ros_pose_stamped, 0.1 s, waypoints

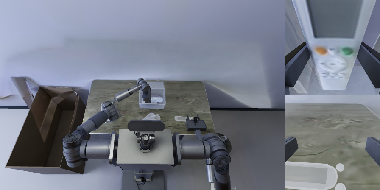R 373 -428 84, 93 -2 -36, -1 -100 1, 80. L 544 -60 73, 0 -30 -95, 100 -2 1, 50. Camera -195 18 1370, 52 0 -86, 0 -100 1
right_pose: {position: {x: 0.3729, y: -0.4278, z: 0.0839}, orientation: {x: 0.824, y: -0.004, z: 0.566, w: 0.006}}
right_gripper: {position: 0.0800}
left_pose: {position: {x: 0.5440, y: -0.0601, z: 0.0726}, orientation: {x: 0.706, y: 0.691, z: -0.106, w: 0.108}}
left_gripper: {position: 0.0503}

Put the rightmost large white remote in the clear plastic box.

right_pose: {position: {x: 0.3738, y: -0.4279, z: 0.0865}, orientation: {x: 0.824, y: -0.005, z: 0.567, w: 0.006}}
left_pose: {position: {x: 0.5433, y: -0.0597, z: 0.0637}, orientation: {x: 0.707, y: 0.691, z: -0.107, w: 0.106}}
left_gripper: {position: 0.0091}
